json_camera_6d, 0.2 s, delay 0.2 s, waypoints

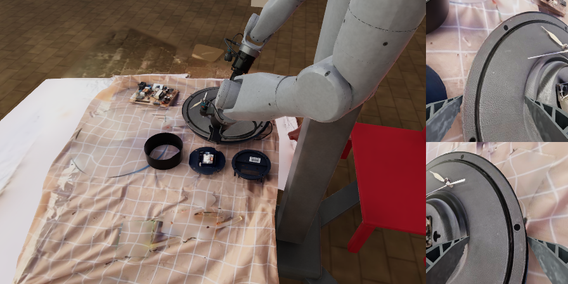R 66 -205 1216, -41 83 38, 14 -35 93, 75. L 12 -39 1040, -22 30 93, 27 -90 36, 76. Camera 752, 0 -71 -71
{"right": {"position": [0.066, -0.205, 1.216], "rotation": [-0.899, -0.436, -0.031, 0.138, -0.351, 0.926], "gripper": 0.075}, "left": {"position": [0.012, -0.039, 1.040], "rotation": [-0.939, -0.324, -0.111, 0.267, -0.896, 0.356], "gripper": 0.076}}

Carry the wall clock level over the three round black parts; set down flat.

{"right": {"position": [0.066, -0.201, 1.213], "rotation": [-0.904, -0.425, -0.041, 0.122, -0.349, 0.929], "gripper": 0.075}, "left": {"position": [0.013, -0.044, 1.043], "rotation": [-0.941, -0.317, -0.118, 0.258, -0.899, 0.354], "gripper": 0.075}}
